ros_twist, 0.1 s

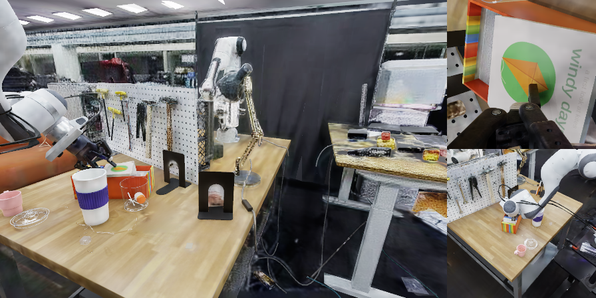R 600 263 108, 45 -49 -75, -53 53 -66, 43. Camera 120 -478 438, 84 45 -30, 47 -88 3

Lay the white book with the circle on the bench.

twist: {linear: {x: -0.006, y: 0.002, z: 0.026}, angular: {x: 0.00, y: 0.00, z: 0.00}}
gripper: {position: 0.003}
